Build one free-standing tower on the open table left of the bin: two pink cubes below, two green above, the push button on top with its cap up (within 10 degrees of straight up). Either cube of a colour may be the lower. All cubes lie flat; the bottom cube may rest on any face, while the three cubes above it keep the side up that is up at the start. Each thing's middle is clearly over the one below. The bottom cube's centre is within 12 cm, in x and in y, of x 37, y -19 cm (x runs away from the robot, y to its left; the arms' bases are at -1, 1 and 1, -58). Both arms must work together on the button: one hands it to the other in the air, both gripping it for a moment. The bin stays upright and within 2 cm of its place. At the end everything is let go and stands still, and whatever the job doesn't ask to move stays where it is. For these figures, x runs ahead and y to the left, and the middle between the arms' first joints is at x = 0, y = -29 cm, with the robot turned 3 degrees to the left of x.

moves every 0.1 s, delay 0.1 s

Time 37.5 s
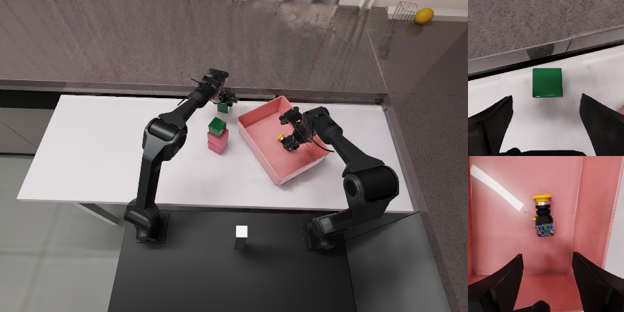C563 R566706372504597524580483558056 L494711423512587548596501474078

L500494501
R500509501500499499500 L501505503
R500518503500498499500 L501514505500500500500
R501534507501496498500 L503530512499499499500
R501547511501494498500 L504543517498499499500
R502553514501495498500 L504541520
R503553515501496499500 L504534520
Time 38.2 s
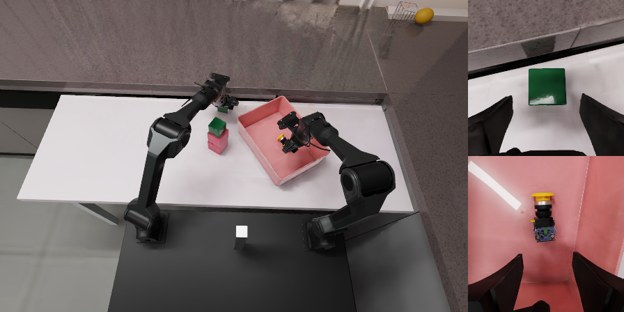C563 R567717374505597525576480561056 L495724427511588546596501474078

R502544513 L502520517
R501536510 L500509514502499498500
R500524507 L498500510502499498500
R500517504 L498495507
R501511502501501501460 L498494505502500498460
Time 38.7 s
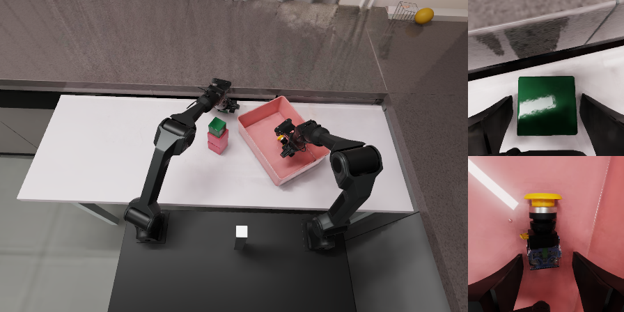C563 R568730378505597526574479563056 L496731430511589545597501474078

R500508500500501501460 L498494505502500499460
R500506500500501501460 L498494505502500499460
R500505499500501501465 L498494504502500499460
R500505499500501501465 L498494504502500499460
R500505499500501501465 L498494504502500499460
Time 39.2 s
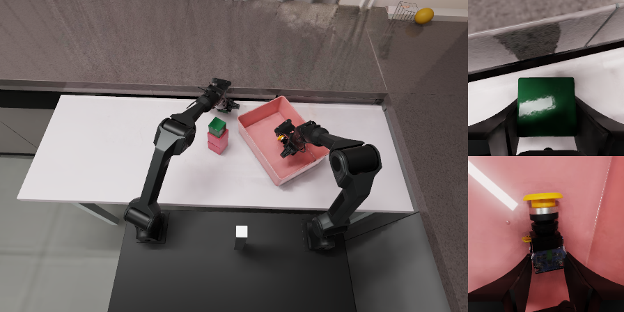C563 R568730378505596526574479563036 L496731431512588545597500474049

R498495499 L497485503
R497485500 L497476501
R488469498505501503490 L496456496502502500490
R479454497509500506490 L495437490501503500490
R470450499519499512490 L496422485502506499490
R465453500525499518490 L496416481502507499490
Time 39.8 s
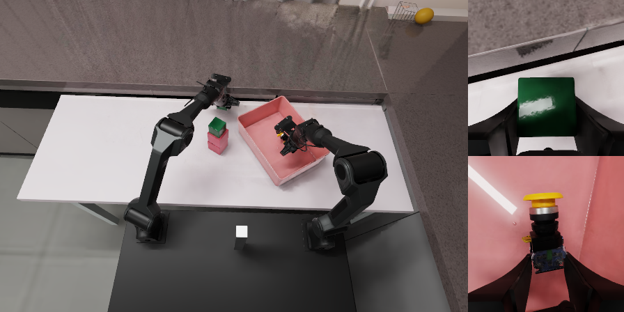C563 R564719377501594534575476562036 L496718428513589544596501471049

R463455502530499522490 L496418476501508499490
R460453505532498524490 L495421472501509499490
R458449506532497527490 L495427465500509499490
R458446506532497528490 L496432460500509499490
R457442505531495530490 L496440451499509499490
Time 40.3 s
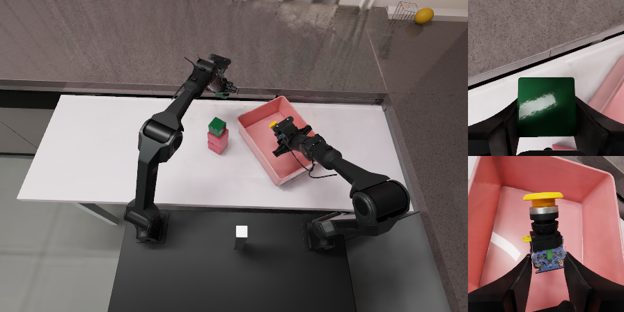C563 R550704376476571566580476556036 L495687416518588543592500460049

R456439505530494531490 L497447443499510500490
R454437503528493533490 L497469436499510500490
R453435502527491534490 L498490431498510500490
R454434500526491535490 L500515437498509500490
R455432499524490536490 L501531447499508499490
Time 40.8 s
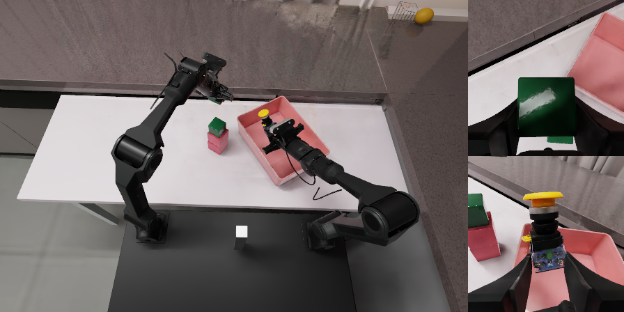C563 R534686376450534580582488556036 L491673390523589540586501450049

R464442500520492530490 L503532466500506499490
R473451501515494525490 L503527480500505498490
R485464502510496518490 L504516493500503498490
R492472503507498513490 L505510499
R495476503507499510490 L505507501
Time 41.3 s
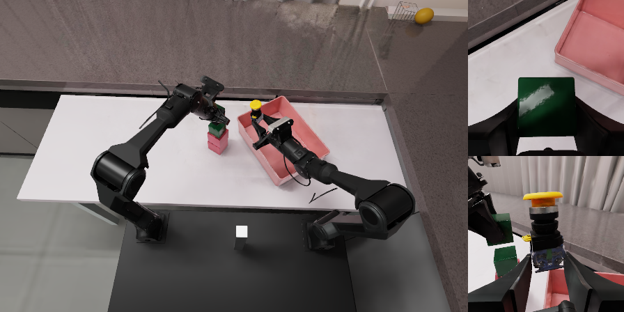C563 R525675375439511578579500562036 L491681380526588539583500445049

R496478504507500508490 L504507501
R496478504507500508490 L504507501
R495479503507499507490 L504508501
R496479503507500508490 L504508501
R496478503507500508490 L504508501
R496478503507500507490 L504508501
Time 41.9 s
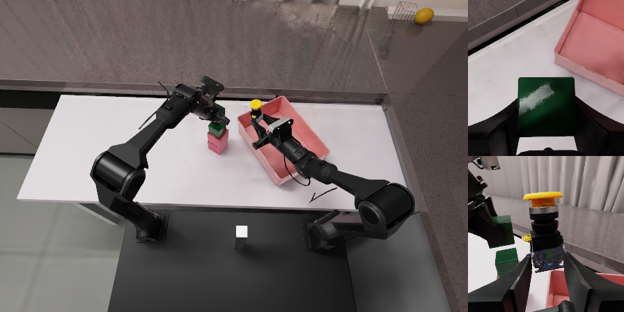C563 R524675375438510578579500562036 L491680380526588539583500445049

R496479503506500507490 L504508501
R496479504506500507490 L504507501
R497479504506500507490 L503507501
R497479504506500508490 L503507501
R497480504506500507490 L503507501
R497480504506500507490 L503507501
R497479504506500507490 L503506501
R497479504506500507490 L502506501
R497480504506500507490 L502505501
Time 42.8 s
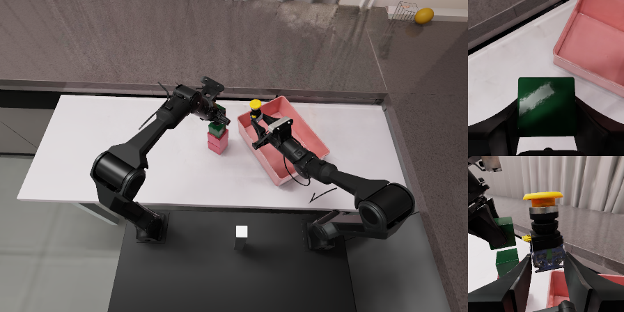C563 R524675375438510578578500562036 L491681380527588539583500444049

R497480504506500507490 L501505501
R497480504506500507490 L501505501
R497479504506500507490 L501505501
R497479504506500507490 L501505501
R497481503506500507490 L501505501
R498483503505500507490 L501504501
R498483502505500506490 L501503501
